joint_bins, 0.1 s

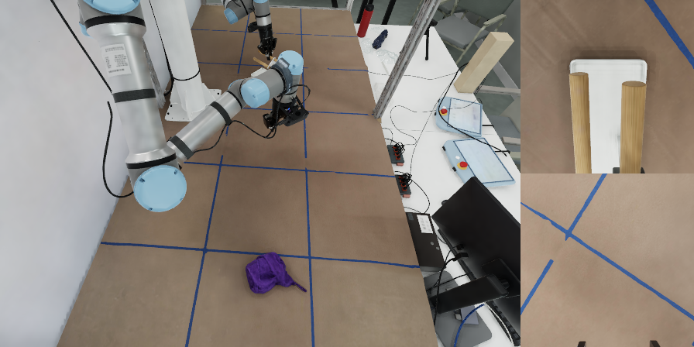R joints 59 -78 120 -100 135 100, 451 -377 254, -6 16 -99, -83 -55 -4, 59. L joints -33 -99 -117 -110 -106 -211, 392 268 142, 20 -17 -97, 65 76 0, 16. Camera 424 -1127 1005, -3 57 -82, 100 6 1

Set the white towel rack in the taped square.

121 137 127 129 125 151 171 126 119 126 139 124 138 0
